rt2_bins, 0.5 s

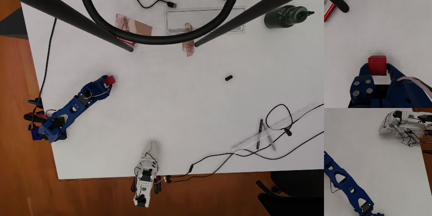R 239 209 43, 23 20 -95, 36 -93 -10, 31. Camera 448 292 767, 0 -25 -97, 100 0 0

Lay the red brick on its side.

0 130 123 139 158 130 70 255
